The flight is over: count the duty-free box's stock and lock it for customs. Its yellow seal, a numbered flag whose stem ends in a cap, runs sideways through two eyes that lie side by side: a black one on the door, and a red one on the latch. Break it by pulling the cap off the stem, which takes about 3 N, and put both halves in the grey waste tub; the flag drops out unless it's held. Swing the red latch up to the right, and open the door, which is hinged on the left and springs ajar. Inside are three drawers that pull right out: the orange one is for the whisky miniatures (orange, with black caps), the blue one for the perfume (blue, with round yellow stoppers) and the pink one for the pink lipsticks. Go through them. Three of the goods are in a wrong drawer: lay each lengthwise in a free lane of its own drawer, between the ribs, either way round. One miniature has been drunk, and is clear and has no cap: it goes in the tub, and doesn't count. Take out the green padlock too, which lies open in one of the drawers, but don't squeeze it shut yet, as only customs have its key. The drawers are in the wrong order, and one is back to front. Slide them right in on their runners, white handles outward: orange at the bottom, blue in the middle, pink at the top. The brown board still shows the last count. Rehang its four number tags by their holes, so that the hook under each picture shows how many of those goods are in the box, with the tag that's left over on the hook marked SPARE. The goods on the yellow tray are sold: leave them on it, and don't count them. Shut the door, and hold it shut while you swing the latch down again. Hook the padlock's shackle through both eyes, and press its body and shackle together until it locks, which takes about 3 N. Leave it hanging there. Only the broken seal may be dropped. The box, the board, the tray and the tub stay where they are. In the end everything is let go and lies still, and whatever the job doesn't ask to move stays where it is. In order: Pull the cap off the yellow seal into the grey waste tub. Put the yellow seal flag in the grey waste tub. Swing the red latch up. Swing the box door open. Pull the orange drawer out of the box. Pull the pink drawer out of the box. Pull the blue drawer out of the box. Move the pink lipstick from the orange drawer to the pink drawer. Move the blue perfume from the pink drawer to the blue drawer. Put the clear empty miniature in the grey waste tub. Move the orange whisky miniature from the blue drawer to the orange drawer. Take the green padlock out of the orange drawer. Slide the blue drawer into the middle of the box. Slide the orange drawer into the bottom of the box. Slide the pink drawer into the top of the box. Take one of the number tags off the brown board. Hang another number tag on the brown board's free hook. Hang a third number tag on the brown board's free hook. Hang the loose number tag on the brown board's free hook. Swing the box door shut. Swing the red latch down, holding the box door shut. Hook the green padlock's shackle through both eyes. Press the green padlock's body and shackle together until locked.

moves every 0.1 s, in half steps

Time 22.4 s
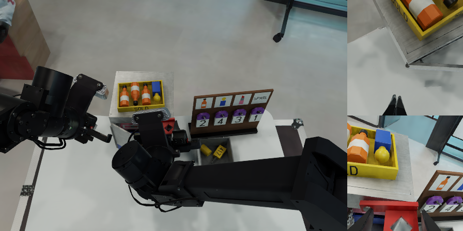C555 R499647346513530594596474495046 L457644341524584548589500455000

R508494500506506502500
R506498498
hold
hold
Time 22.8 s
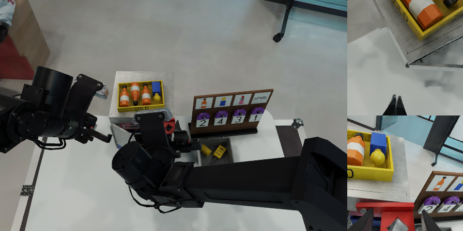C555 R500647346515528595597475493046 L457644341524584548589500455000

hold
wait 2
R499498484500500504500
R498496468498500508500
R500492466497498514500 L514500497
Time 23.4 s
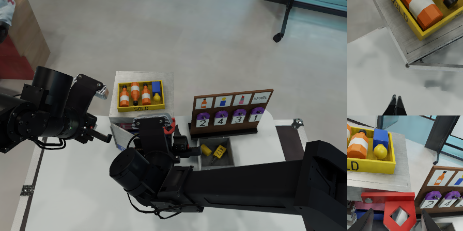C555 R499647342513529595597478493046 L458644341525584548589500454000

R501486476495496520500 L526500493500498500500
R520480499491490524495 L526500493
R533476516487482527495 L520500495500494502500
R561480525485478523492 L530500502502494502500
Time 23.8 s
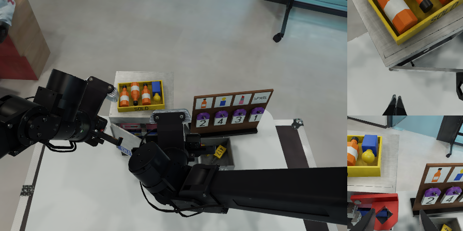C555 R506643342503536593600493499041 L463644339525584548589500454000

R575488524485472519495 L542500504
R587504513485468509494 L568500510
R592514505486464503500 L589498515
R594520495486466499495 L593502515
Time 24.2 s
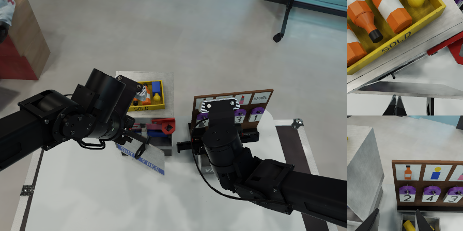C555 R526644345487545588599500514034 L479645341525584548589500454000

R595522487488468497500 L587504515502496498500
R591522477490472495500 L563512511
R588520473490476497500 L544520508502496498500
R582516466494482498500 L518528507
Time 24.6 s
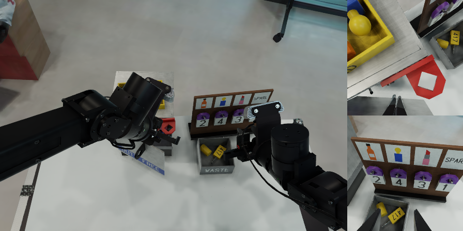C555 R547648341478550584597501525031 L491648342526584548589499454000

R578516458496486500500 L506532506502498498500
R572514456498490500500 L496538502500500500500
R566510458498490500500 L492540500500500502500
R554506463500492500500 L494524500
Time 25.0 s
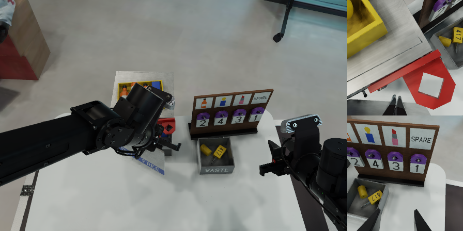C555 R564650334478551583597501525031 L491655342526584548589499454000

R546504468500492500500 L496508502
R533502480500496498500
R525500489502498498500 L496502502
R508498494 L496502502
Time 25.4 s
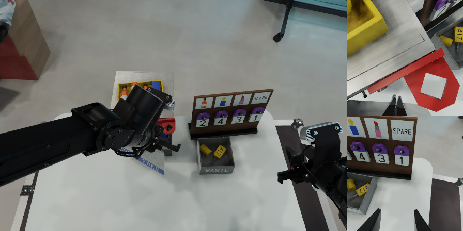C555 R572650331481551584597500523031 L491655342526584548589499454000

R496498496
R490498497500494502500
R490498499
R492498500
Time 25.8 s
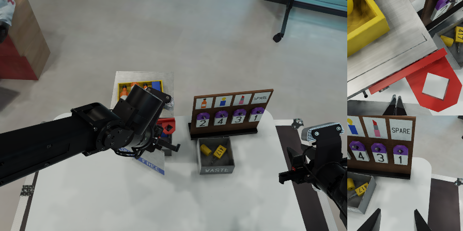C555 R573650331481551584597499523031 L491655342525584548589499454000

R494496500
R494496500
R494496500
hold
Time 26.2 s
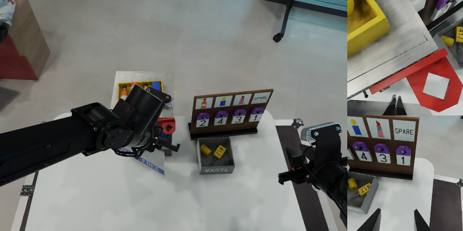C555 R572650330479550584597500524031 L491655342525584548589499454000

hold
L491500483500496502500
L484500469500492502500
L469500444500488502500
L454504427498486500500
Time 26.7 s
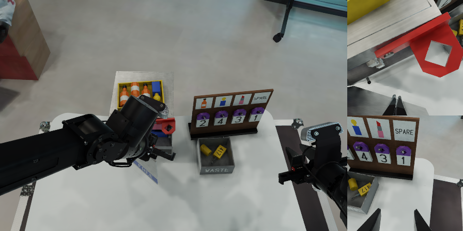C555 R572650330479550584597500524031 L486655335522584550591501458000

L440506427496488500500
L434506432494488500500
L425506446494488502500
L418508458494490502500
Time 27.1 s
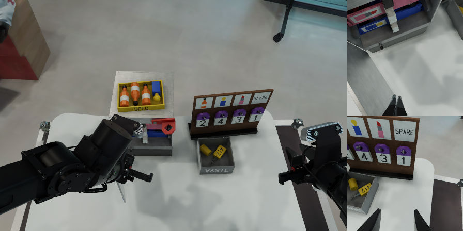C555 R572650330479550584597500524031 L473655323519584551594500465000

L413506475496490500500
L413506487496492500500
L415504507498492500500
L419502524500492500500
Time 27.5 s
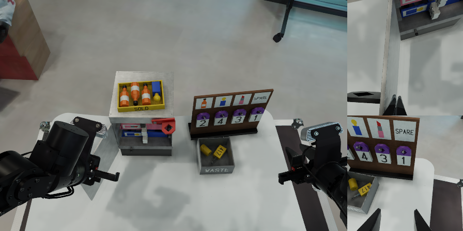C555 R572650330479550584597500525031 L456655324515584552596499474000

L426500538500492500500
L433498548500492500500
L449498549500494500500
L463496546502494500500
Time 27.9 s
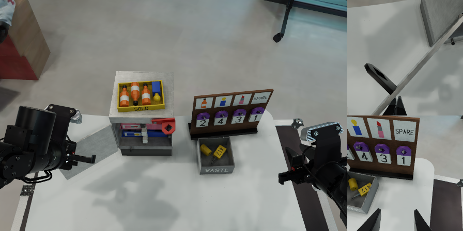C555 R572650330479550584597500525031 L442656332510584553598500481000

L476498537500496498500
L480498531500494500500
L491498518
L500498508
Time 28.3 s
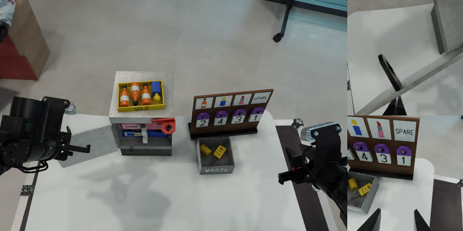C555 R572650330479550584597500525031 L439656336508585553599500484000

L502498504
L502498504
L502496504
L502496504
hold
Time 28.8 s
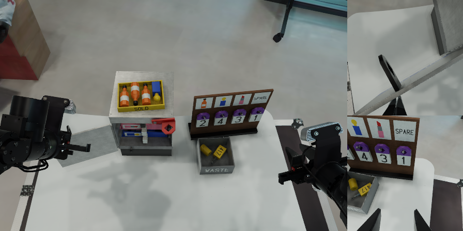C555 R572650330479550584597500525031 L439656337508584553599500484000

hold
hold
L507496490502500500500
L513490481504500500500
L529490488516498501514
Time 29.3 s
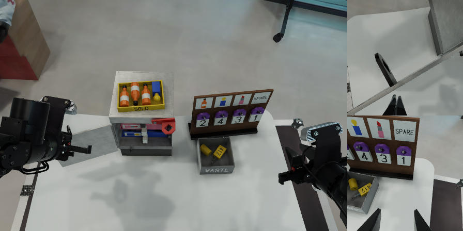C555 R572650330479550584597500525031 L441654335509583556599501483002

L542494500524494499507
L559494521536488496509
L570492536546482492505
L580492536549480491513
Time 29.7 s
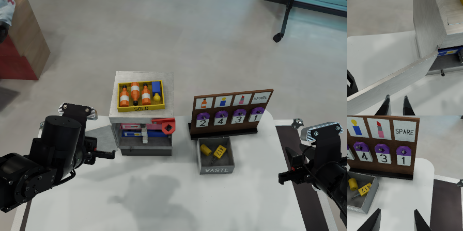C555 R572650330479550584597500525031 L452654338507571570599503487012

L586490533549480489510
L589484525549482489511
L589482519549484489507
L581482514543486490500
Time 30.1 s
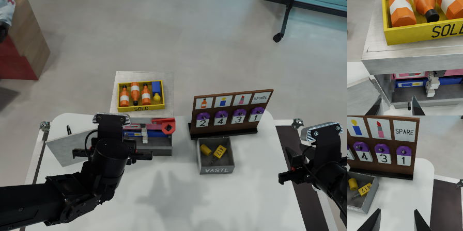C555 R572650330479550584597500525031 L472654342503545589600501496027

L574482510538488492500
L556488505526492495500
L542498500516498499500
L520500499508500500500
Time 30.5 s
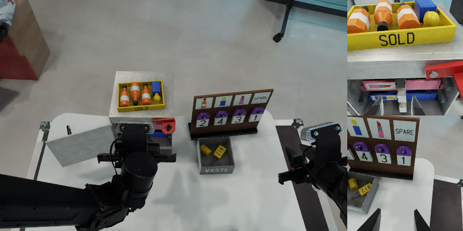C555 R572650330479550584597500525031 L483654343502531595600499498027

L506498498
L498496500
hold
hold
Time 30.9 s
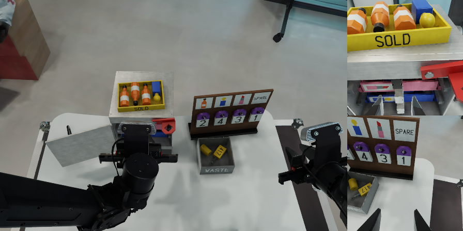C555 R572650330479550584597500525031 L484654343502530595600499498027

hold
hold
L501504514
L504508530500502498500
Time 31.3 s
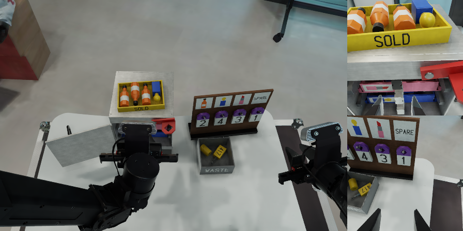C555 R572650330479550584597500525031 L484654344501530595600500499027

L506510544
L503512548
L502512544500500500500
L500512538
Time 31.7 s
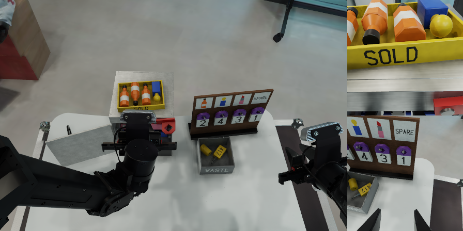C555 R572650330479550584597500525031 L483657353500530595600500500027

L501504520
L502500508
L504498502
L504498502
L504498502
L504498502
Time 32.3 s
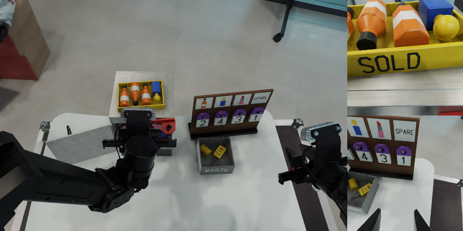C555 R572650330479550584597500525031 L483658355501530595600500499027

hold
hold
hold
L500500500500500500473
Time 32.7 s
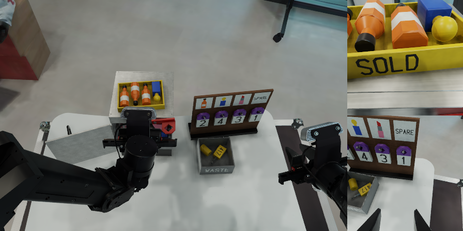C555 R572650330479550584597500525031 L483657355501530595600499499020

L500500500500500500473
L500500500500500500487
L500500500500500500489
L500500500500500500489
L500500500500498500489
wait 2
L496498492
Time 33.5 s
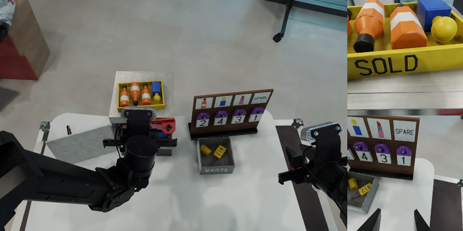C555 R572650330479550584597500525031 L483657355501530595600499499012

L493496486500496502490
L492496462
L489498441500494502490
L490498423500494502490
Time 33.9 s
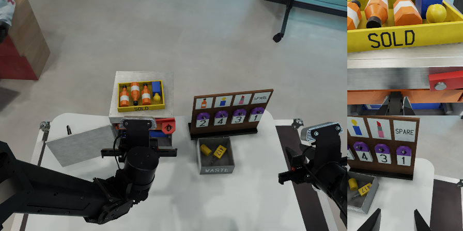C555 R572650330479550584597500525031 L483657346500531595600500499012

L488500417500494502490
L487500415500494502490
L487500415500494502490
L486500417
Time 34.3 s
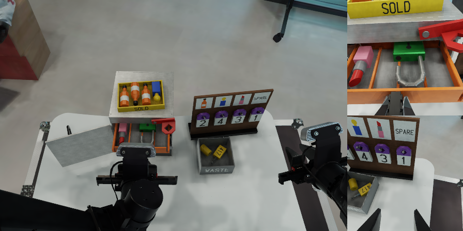C555 R572650330479550584597500525031 L483658329500531595600502499012

L488500421
L491496437504496498490
L493494448504496496490
L500492468502500494490
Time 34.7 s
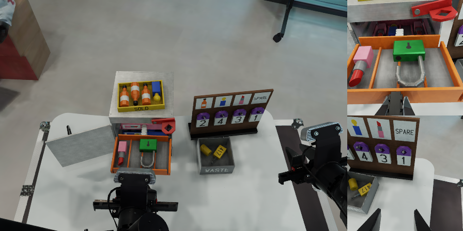C555 R572650330479550584597500525031 L484658317503532595600501497012

L509490482502504492490
L518494493502514492490
L528496498502524492490
L536498502504534494490
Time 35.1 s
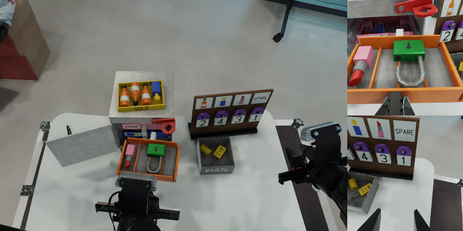C555 R572650330479550584597500525031 L488659315515532593599497485012

L540500502506542496490
L542504502506548496490
L544504502506550496490
L544502502506550496490
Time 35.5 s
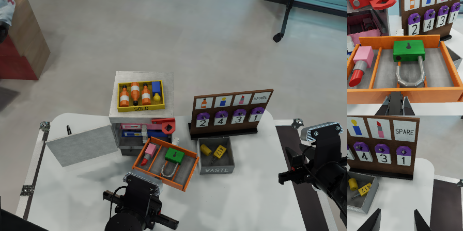C555 R572650330479550584597500525031 L494662316542532585590498456012

L544502502506548496490
L544504500506548496490
L544506496506550496490
L546506492506550496490
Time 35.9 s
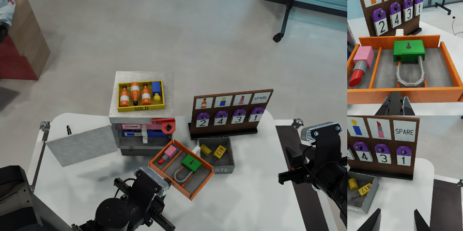C555 R572650330479550584597500525031 L500667316564533569574499432012

L551504491506550494490
L555506489506548492490
L557510485506548492490
L563518475506550494490
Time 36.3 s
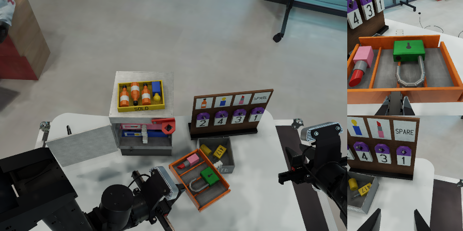C555 R572650330479550584597500525031 L508672315580533551554498416012

L568522470504550496490
L566526470504552496490
L560530473502552496490
L551534481500552496490
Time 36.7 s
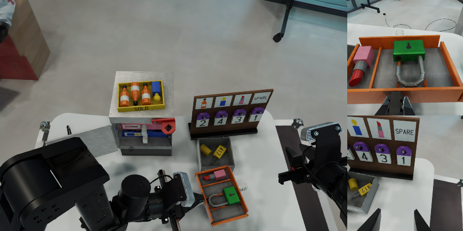C555 R572650330479550584597500525031 L522680311592532521522498403012

L545534488500550496490
L536532498502546496490
L528530504502542496490
L522518507504532496490
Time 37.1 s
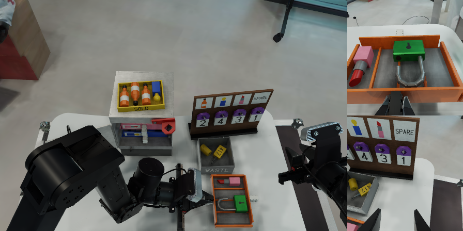C555 R572650330479550584597500525031 L528688313595532498499499400012

L516508509504522496490
L510498501504512496490
L504494494502508496490
L503492490500508496490
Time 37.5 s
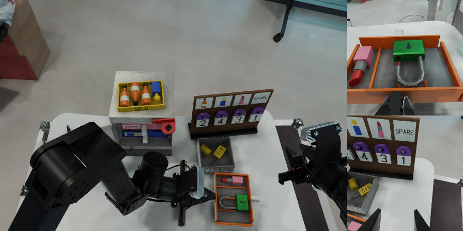C555 R572650330479550584597500525031 L529689315595532495494501400012

L503492490500506496490
L503490490500506496490
L503490490500506496490
L502490492500506496490
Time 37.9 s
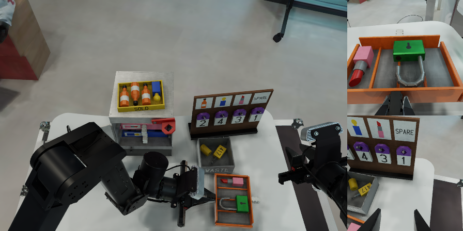C555 R572650330479550584597500525031 L529689314595532493493500400012

L502492494
L502494498
L502494500
L500496500
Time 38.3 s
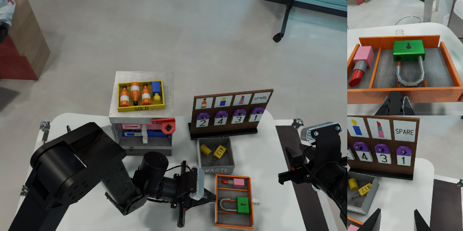C555 R572650330479550584597500525031 L530689314595531492492500400012

hold
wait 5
L500508500
L502514500502500498490
L500522500
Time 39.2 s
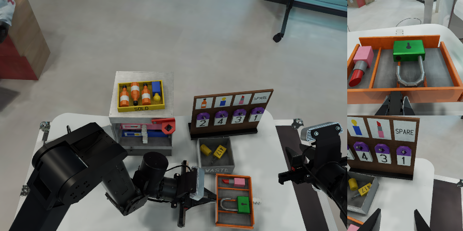C555 R572650330479550584597500525031 L530689314595530492491502400012

L498530500
L498532500
L498532500498500502490
L498522500
